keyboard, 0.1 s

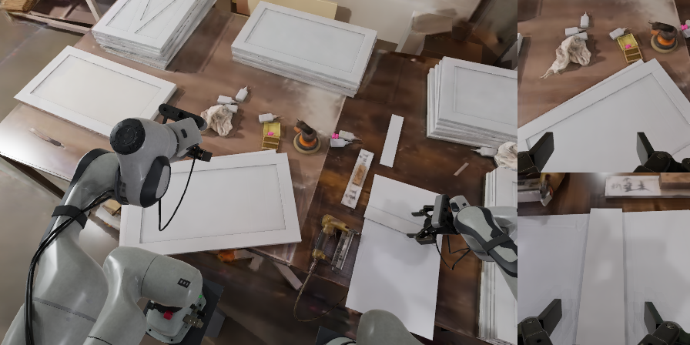R 579 1166 395, -54 81 24, 40 0 92, 88. L -194 792 498, 15 87 46, 93 4 -38, 88. Camera 1203, 0 88 47, 100 0 0

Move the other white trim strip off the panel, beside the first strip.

R> f2
